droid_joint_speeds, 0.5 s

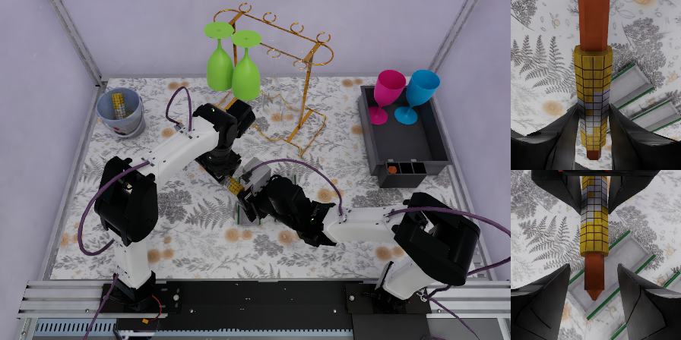R joints 59 88 37 28 10 4, 239 45 106, 61 69 -38, 75 -66 0, 49. L joints -36 107 92 -72 -14 -83, 295 105 106, 18 19 -97, 74 -67 1, 30. Camera -173 11 945, 50 1 -86, 1 -100 -1

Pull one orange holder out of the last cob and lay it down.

[0.00, 0.01, 0.00, 0.00, 0.01, 0.00, 0.63, 0.00, 0.00, 0.00, 0.00, 0.00, 0.00, 0.83]
